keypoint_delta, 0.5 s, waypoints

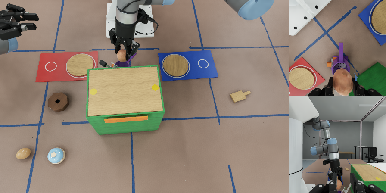R -343 468 473, 100 0 5, 5 -1 -100, 36. L -65 667 502, -12 98 -17, 81 0 -59, 48. Camera 810, 4 91 41, 100 -4 0

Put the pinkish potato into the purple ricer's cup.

R500500500500500504500500495 L492558491468500524533500477
